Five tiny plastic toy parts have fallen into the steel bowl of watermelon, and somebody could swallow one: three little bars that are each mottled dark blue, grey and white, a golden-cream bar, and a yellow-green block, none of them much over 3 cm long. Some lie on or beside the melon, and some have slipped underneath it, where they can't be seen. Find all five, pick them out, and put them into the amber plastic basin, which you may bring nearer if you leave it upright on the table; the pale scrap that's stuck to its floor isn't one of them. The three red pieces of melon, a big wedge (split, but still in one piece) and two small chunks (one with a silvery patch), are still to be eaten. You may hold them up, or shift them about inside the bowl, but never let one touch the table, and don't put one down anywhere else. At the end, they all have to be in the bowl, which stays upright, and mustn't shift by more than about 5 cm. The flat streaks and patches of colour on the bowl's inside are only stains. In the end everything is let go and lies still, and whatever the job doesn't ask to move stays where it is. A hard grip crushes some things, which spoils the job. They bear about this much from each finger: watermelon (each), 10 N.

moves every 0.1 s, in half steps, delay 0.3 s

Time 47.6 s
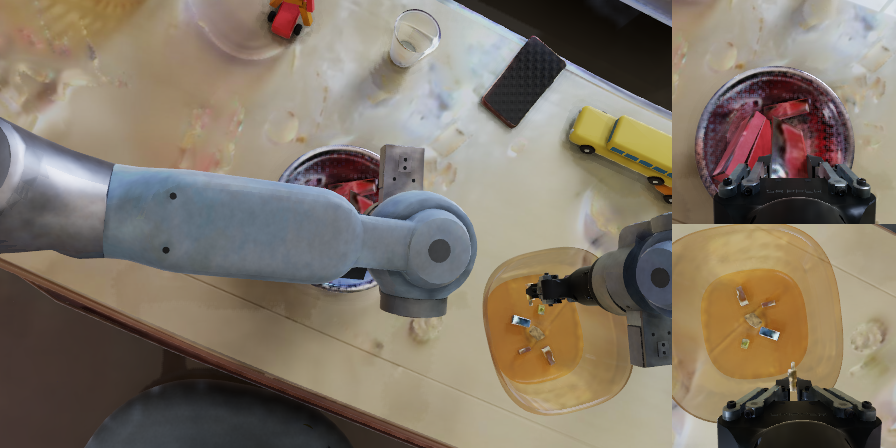C575 R610692263502600500400502495008e624553199 L546689284507597524600494496037e452606273

R564574464 L494574502
R531598478 L495554504
R507594489e493540565 L497538505
R503578495e486532565 L497532503
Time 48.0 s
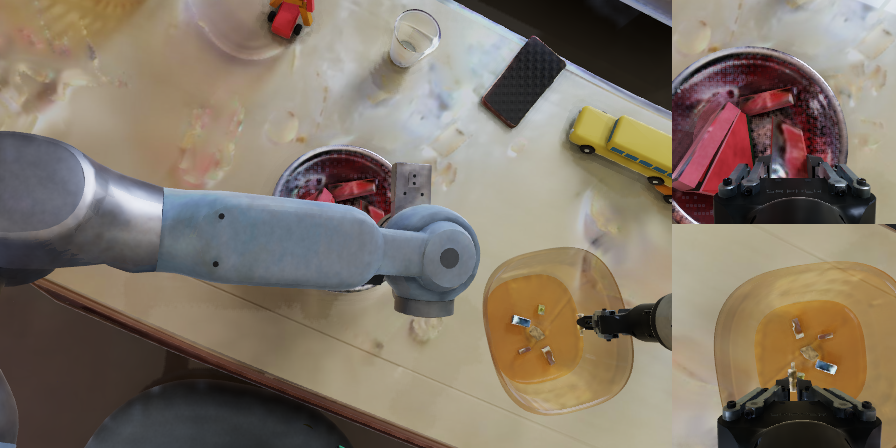C575 R633696252502600501400502495008e629554189 L553703284508597524600492497037e460616271

R503542497 L497518503
R502516493 L497508505e501510498
L500502506e501508498
R497498503
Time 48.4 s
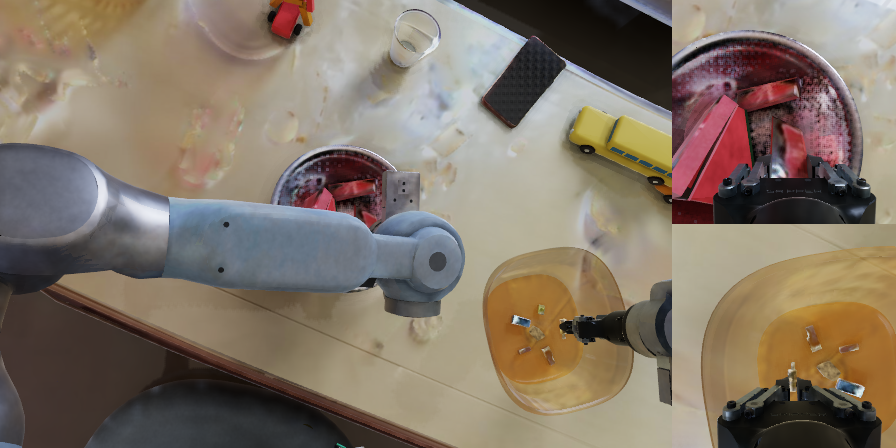C575 R637714250502600500400502496009e629562200 L553712284508597523600493497037e460620270

R496498501 L499500504
L499500504
hold
hold
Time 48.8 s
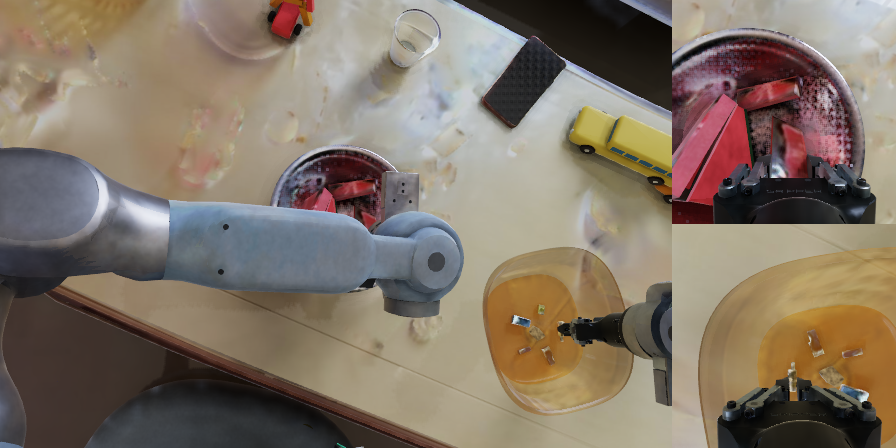C575 R637716250502600500400502496009e629563201 L553712284507597523600493497037e460622270

hold
hold
R500496500501500502517 L500496500500498500515
R500494500501500502517 L499494498500498500515
R502464499500500500514 L499466496500500500511
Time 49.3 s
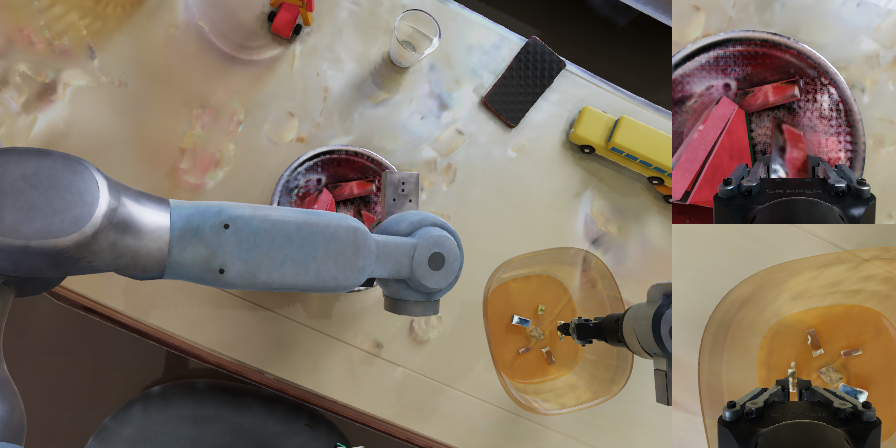C575 R637715250502600500400502497009e629563200 L553712284507597524600493497037e460621270

R502436499e485450484 L500438492
R501400502e476426470 L498402492
R501378498 L493382490
R502388501 L460392498
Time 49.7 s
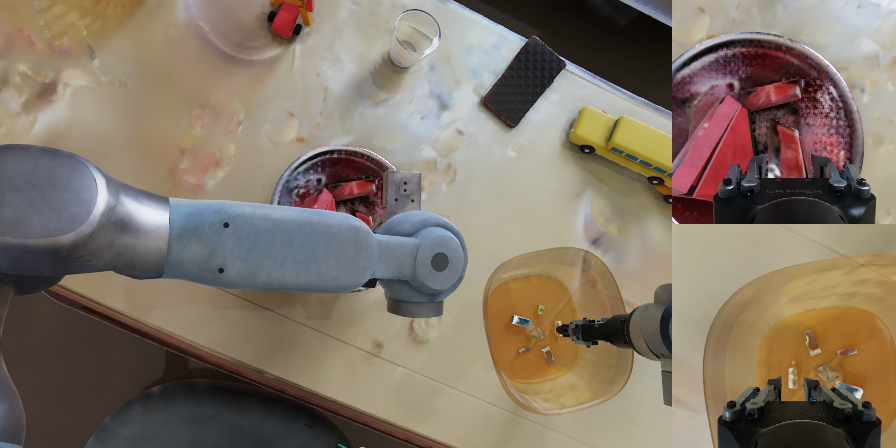C575 R637711250501600500400501497024e628559198 L552709284506597523600494498050e460619270

R502410501 L424410504
R501454498e474462496 L385450512
R502486499e477478515 L378474512
R501502496 L367492511
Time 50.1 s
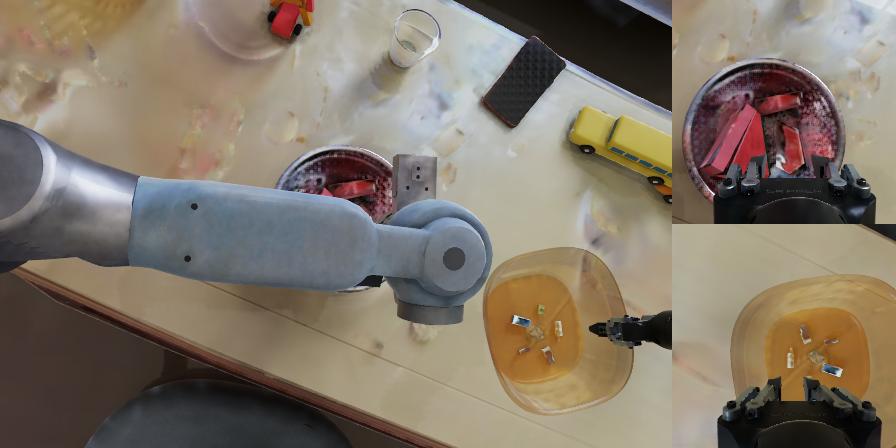C575 R637689250501600501400501497024e623546191 L546689283507597523600494498051e453611272

R500504494 L369490511
L392490508
L414492507
Re492496509 L456496501
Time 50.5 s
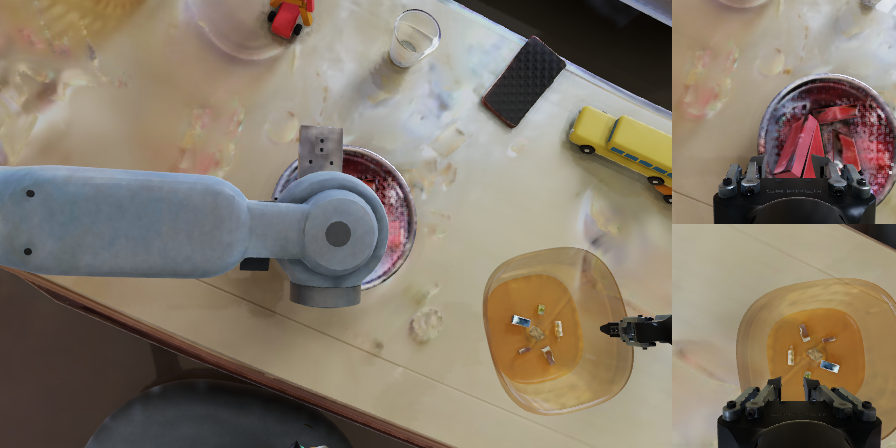C575 R637685250501600501400501497024e620542191 L521684286507597524600494498051e429607269

Re492496509 L483498499e486486494
L501498496e501488502
hold
hold
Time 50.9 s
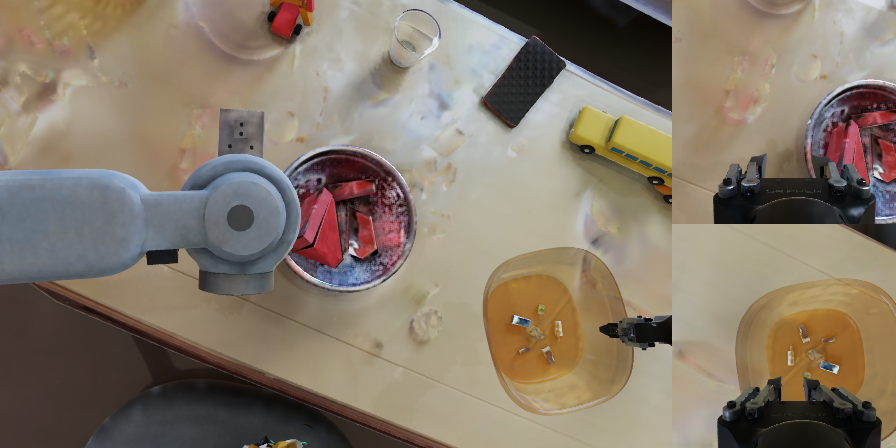C575 R637685250501600501400501497024e619541192 L507683288507597524600493498051e414605264

hold
hold
hold
hold
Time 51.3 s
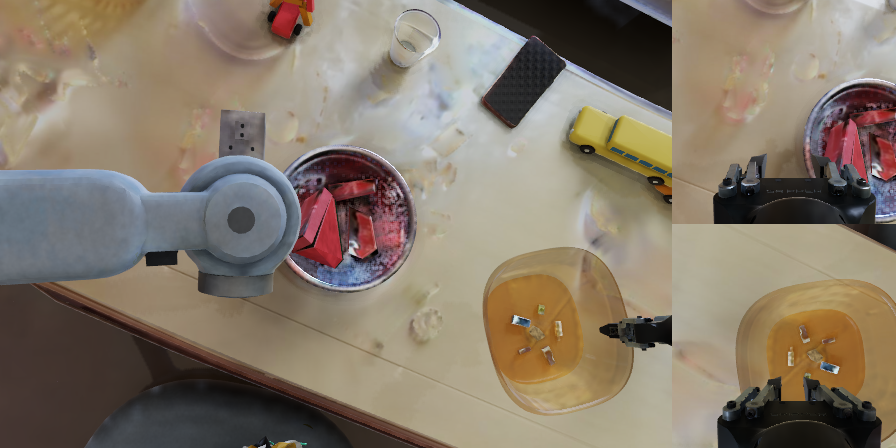C575 R637685250501600500400501497024e619541192 L507682288507597524600493497051e414603264

hold
hold
hold
hold
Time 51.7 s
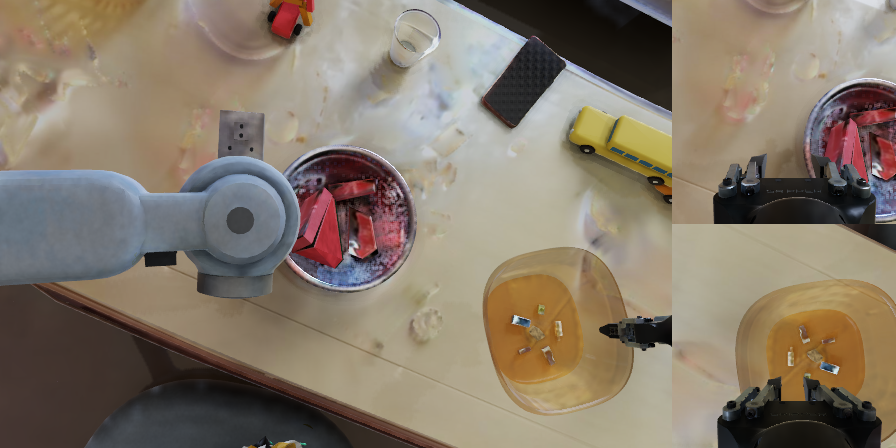C575 R637685250501600500400501497024e619541192 L507682288507597524600493497051e413603264

hold
hold
hold
hold
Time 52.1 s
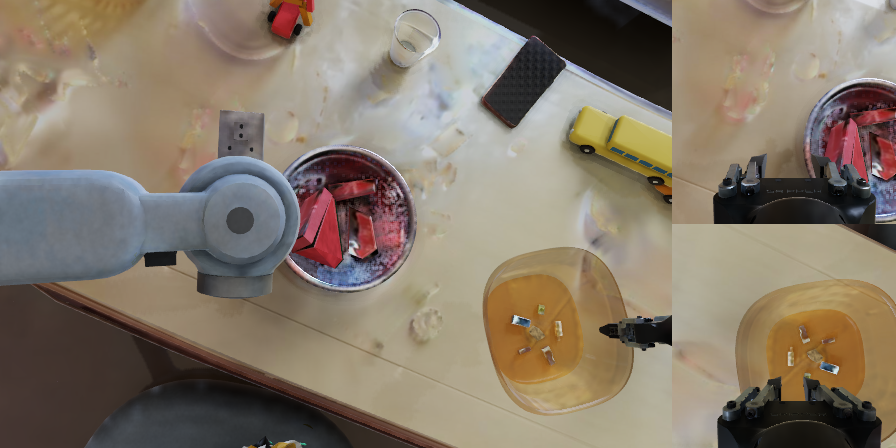C575 R637685250501600500400501497024e619541192 L507682288507597524600493497051e413603264

hold
hold
hold
hold
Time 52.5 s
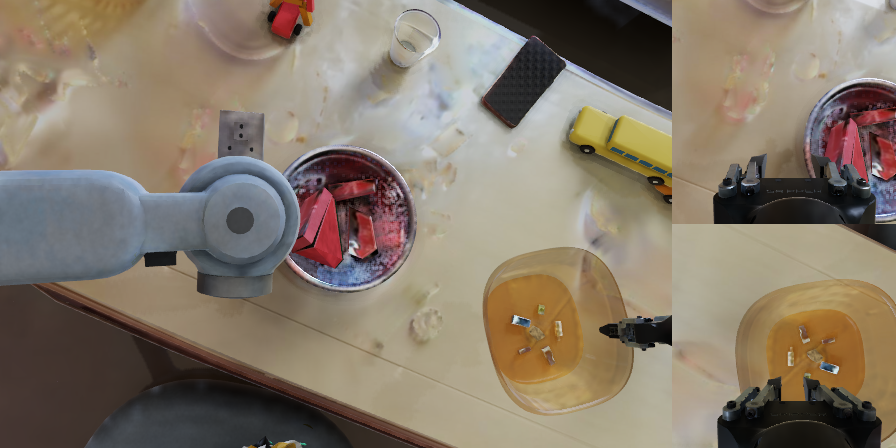C575 R637685250501600500400501497024e619541192 L507682288507597524600493497051e413603264

done
